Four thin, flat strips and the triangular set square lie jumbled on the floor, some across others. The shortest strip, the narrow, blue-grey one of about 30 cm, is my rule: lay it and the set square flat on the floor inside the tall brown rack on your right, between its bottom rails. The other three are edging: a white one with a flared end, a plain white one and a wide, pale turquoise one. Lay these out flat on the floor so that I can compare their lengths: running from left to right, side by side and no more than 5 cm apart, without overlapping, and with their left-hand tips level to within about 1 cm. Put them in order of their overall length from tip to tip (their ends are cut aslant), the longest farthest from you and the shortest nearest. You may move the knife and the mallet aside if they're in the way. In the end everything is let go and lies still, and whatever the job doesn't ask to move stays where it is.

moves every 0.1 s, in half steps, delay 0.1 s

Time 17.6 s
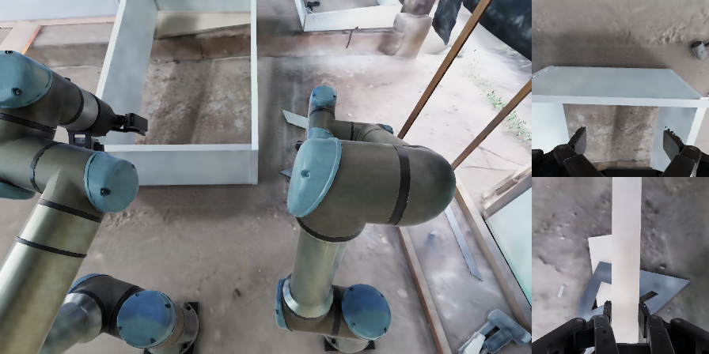C556 R539716401501600500411501545033 L418629371499586550400500498088

R416504388500550500490
R416506388500550500490
R414506388500550500490
R416504388501550502490
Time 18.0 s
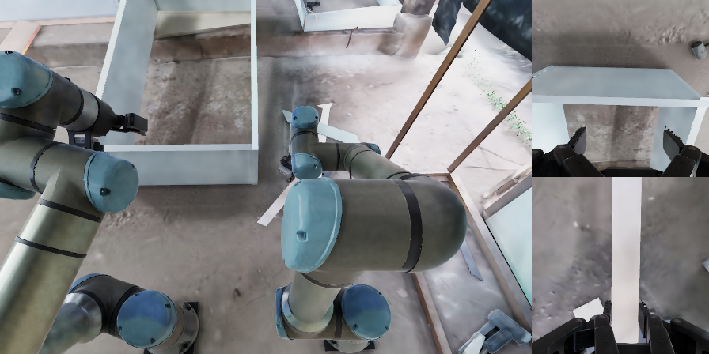C556 R526717384501600499427501568033 L418629371499586550400500498088

R416504388501550502490
R417502389501550502490
R413502391500552500490
R414502393500550500490
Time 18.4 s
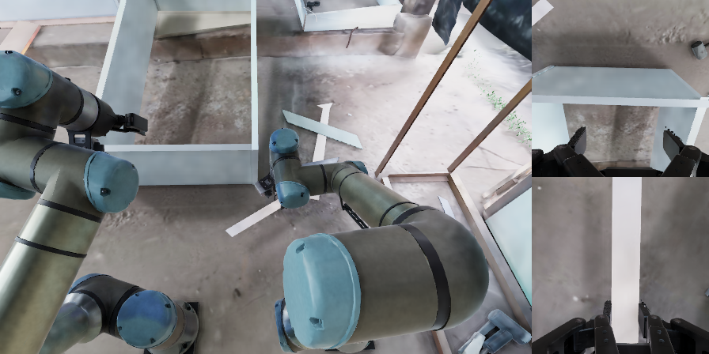C556 R508717362500600500456500590033 L418629371499586550400500498088

R414502393500548500490
R415502395500546500490
R415502395500546500490
R422510402500538500490
